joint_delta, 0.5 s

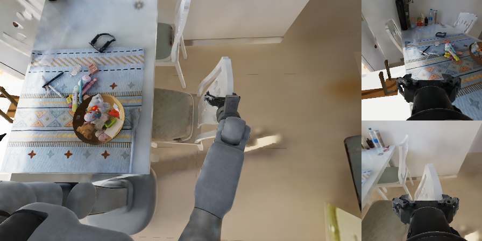R joints -128 10 73 75 76 -19 -22, 472 -703 145, 76 -2 -64, -5 -100 -3, 102. L joints 129 -70 -74 -136 -27 31 31, 300 340 133, 78 -22 -59, -28 -96 -1, 102. Camera 151 -565 860, 25 5 -97, 1 -100 -5

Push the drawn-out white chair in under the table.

R502521513589505475553500
